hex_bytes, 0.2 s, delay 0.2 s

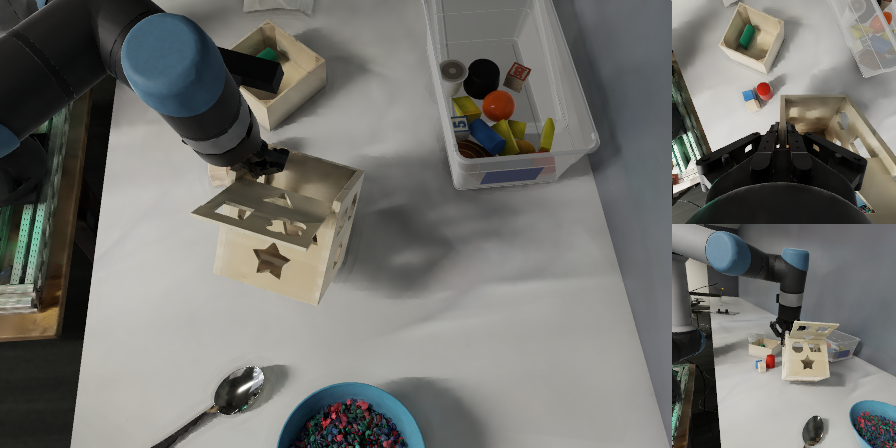R -114 678 425, 9 96 25, 95 0 -32, 10. Camera 841, -1 89 45, 100 1 0

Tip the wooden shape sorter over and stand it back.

83C87782E7B193F893FFF
